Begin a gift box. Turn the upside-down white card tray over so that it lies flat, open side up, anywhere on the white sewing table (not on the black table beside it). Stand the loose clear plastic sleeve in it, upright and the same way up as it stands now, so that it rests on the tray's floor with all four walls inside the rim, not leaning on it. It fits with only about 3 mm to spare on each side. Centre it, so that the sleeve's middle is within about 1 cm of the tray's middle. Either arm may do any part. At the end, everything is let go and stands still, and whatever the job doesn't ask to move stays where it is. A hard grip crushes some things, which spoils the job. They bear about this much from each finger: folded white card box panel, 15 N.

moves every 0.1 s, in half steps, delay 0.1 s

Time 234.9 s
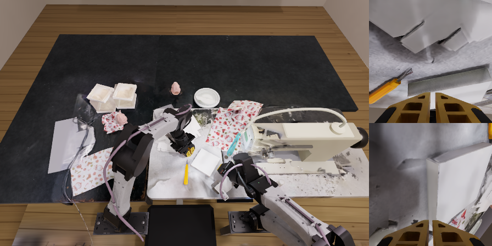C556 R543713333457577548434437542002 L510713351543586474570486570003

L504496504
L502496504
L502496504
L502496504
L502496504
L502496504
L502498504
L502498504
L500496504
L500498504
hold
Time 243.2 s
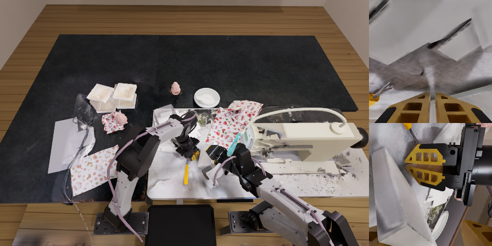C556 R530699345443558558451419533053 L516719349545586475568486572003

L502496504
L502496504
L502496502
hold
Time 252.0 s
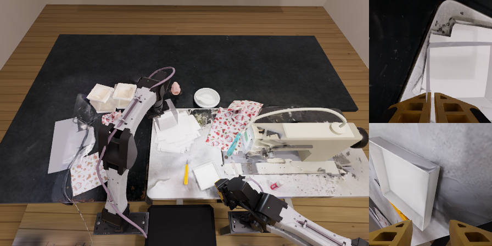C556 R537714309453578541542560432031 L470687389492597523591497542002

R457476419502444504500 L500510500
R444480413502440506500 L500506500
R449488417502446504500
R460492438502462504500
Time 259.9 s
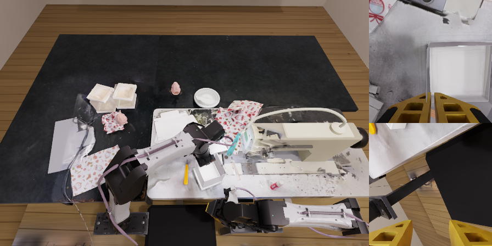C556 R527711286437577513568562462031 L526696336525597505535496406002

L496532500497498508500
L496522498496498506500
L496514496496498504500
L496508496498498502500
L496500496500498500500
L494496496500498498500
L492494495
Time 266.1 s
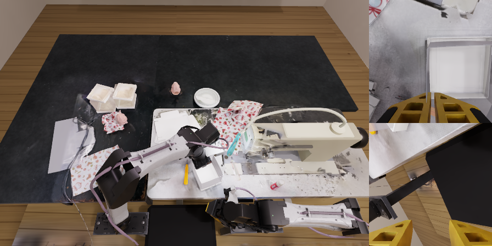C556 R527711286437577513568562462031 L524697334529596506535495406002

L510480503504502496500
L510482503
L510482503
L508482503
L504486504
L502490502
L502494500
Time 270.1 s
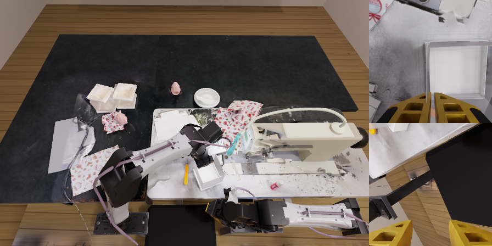C556 R527711286437577513568562462031 L526695334527596505534495406002

L502538504497496514500
L500532504497496512500
L498532502497496510500
L496532500497496510500
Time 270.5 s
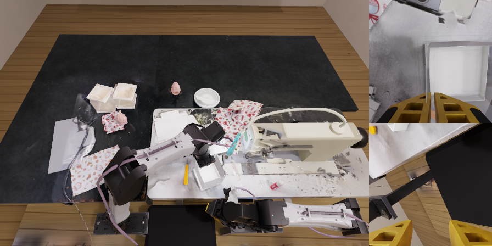C556 R527711286437577513568562462031 L527696335526597504534494406002

L496532500497496510500
L496534500499496510500
L494532498497496510500
L492532499497498510500
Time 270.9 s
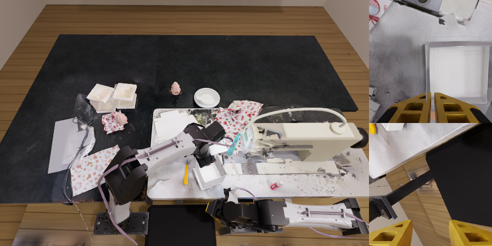C556 R527711286437577513568562462031 L527696335526597504534495406002

L492532499497498508500
L490532497497498510500
L490530497497498510500
L490530497497498508500
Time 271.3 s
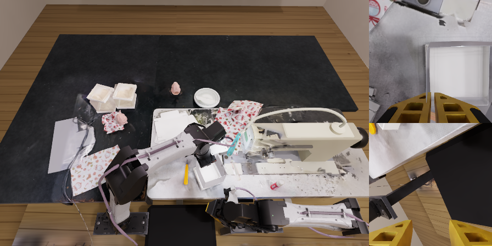C556 R527711286437577513568562462031 L528696335526597504535495406002

L490530497497498508500
L488530497497498510500
L488522497496498506500
L490514497498500504500
L488506497500498502500
L488498499
L484492499502498500500
L484486499504498498500
L482482499506498496500
L480478497506498496500
L482480497506498496500
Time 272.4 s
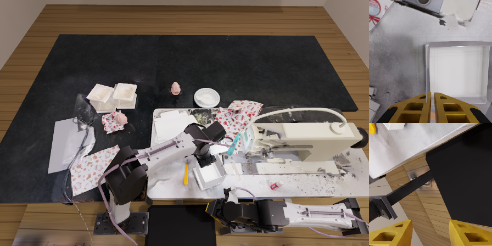C556 R527711286437577513568562462031 L527696335526597504535495406002

L486482499506498494500
L486484499504498496500
L488486499
L488484499
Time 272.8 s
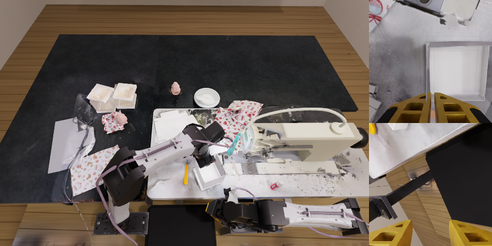C556 R527711286437577513568562462031 L527695335526596505535496406002

L488484499
L490486499
L492492501
L494500502
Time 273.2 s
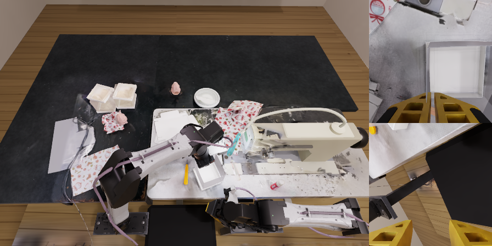C556 R527711286437577513568562462031 L526693334528596506535496406002

L496504504
L498502504
hold
hold
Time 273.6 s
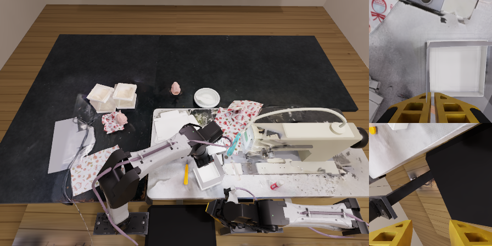C556 R527711286437577513568562462031 L525693334528596507536496407002

hold
L500504502
L500504502
L498508502
L498510500
L498510500
L500510498
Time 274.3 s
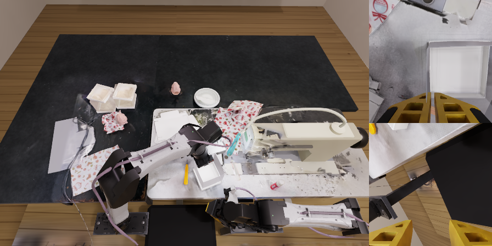C556 R527711286437577513568562462031 L525694335528596507536496407002

L500510500
L498510498
L498510498
L498510498
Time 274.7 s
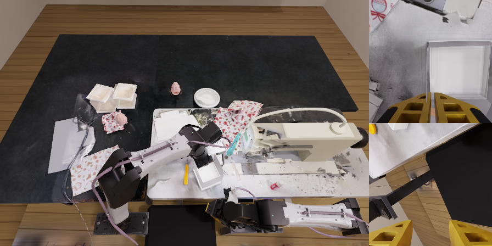C556 R527711286437577513568562462031 L525695335528596507536496407002

L498508498
L498508498
L498506498
L500506498
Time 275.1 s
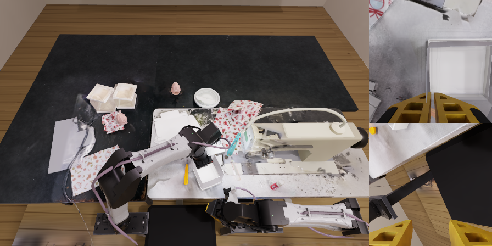C556 R527711286437577513568562462031 L524697334528596507536496407002

L500506500
L502506500
L502508502498500504500
L504510502496500506500
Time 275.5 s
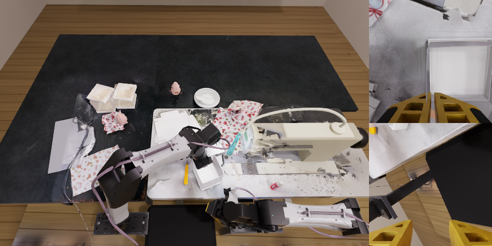C556 R527711286437577513568562462031 L524697335528596507536496407002

L506514504494500506500
L510516505493500508500
L515514509493500508500
L519510513494500506500
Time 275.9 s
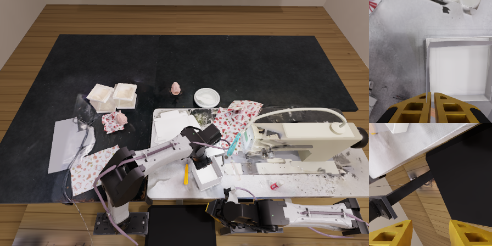C556 R527711286437577513568562462031 L524699334524597504536495407002

L517504513
L515504509
L510504507
L510504507
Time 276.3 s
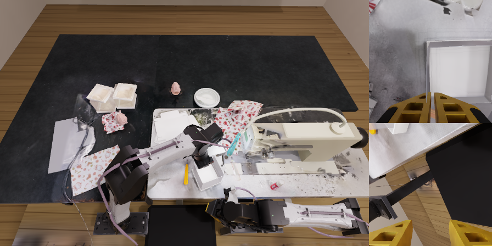C556 R527711286437577513568562462031 L525700335523597503536495407002

L510504507
L510504507
L506504506
L504504502
L502504500
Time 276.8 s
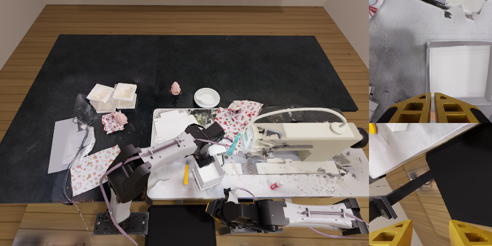C556 R527711286437577513568562462031 L526700336522597503536494407002

L500504500
L498504500
L498504498
L500504498
L498504498
L498504498
L498504498
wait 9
L498504498500500500533
L498504498500500500533
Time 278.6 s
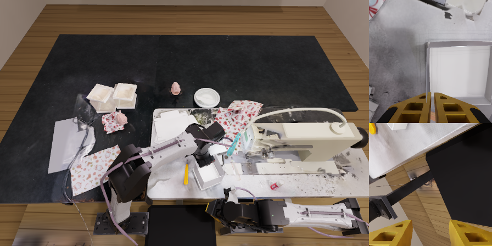C556 R527711286437577513568562462031 L526700336522598503536494407009

L498500500500500500518
L502492502
L504490502
L502490502
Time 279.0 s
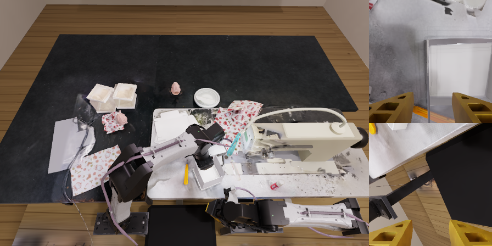C556 R527711286437577513568562462031 L525701335521598502536494407034

L502490502
L502488502
L502486502
L504476502
L504468502
L504454504
L511442509506500494500
L513434509506500494500
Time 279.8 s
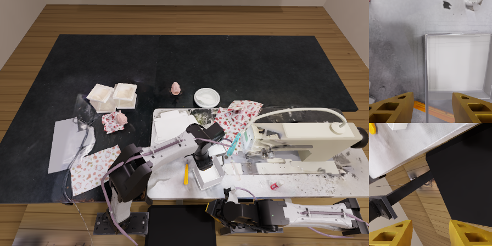C556 R527711286437577513568562462031 L524700335519598500537493407034

L513430509506500494500
L513428509505500492500
L513430509505500492500
L510446507505500492500
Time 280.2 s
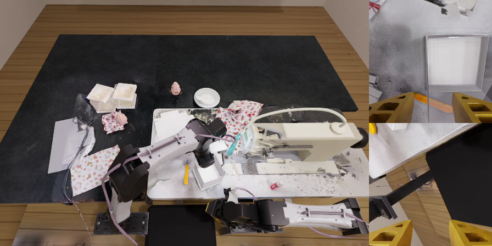C556 R527711286437577513568562462031 L525693335519598500537493407034

L510460507505500492500
L506470506506500494500
L506472506506500494500
L504472506506500494500
L506472506506500494500
L506472504504500494500
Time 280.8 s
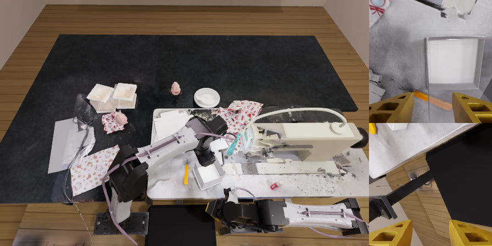C556 R527711286437577513568562462031 L525691335520598501537493407034

L504476504504500496500
L500484500
L498496500
hold
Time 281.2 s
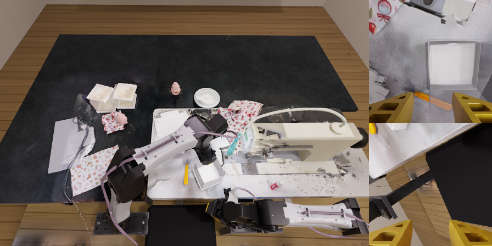C556 R527711286437577513568562462031 L526687336522597503536494407034

hold
hold
hold
hold
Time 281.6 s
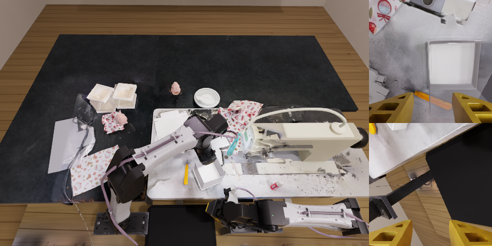C556 R527711286437577513568562462031 L526687336522597503536494407034

hold
hold
hold
hold
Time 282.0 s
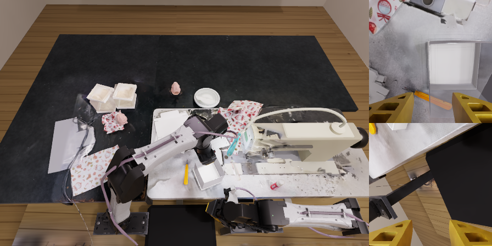C556 R527711286437577513568562462031 L526687336522598503536494407034

hold
hold
hold
hold
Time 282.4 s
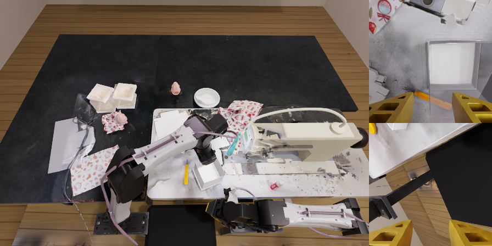C556 R527711286437577513568562462031 L526687336522598503536494407034

done
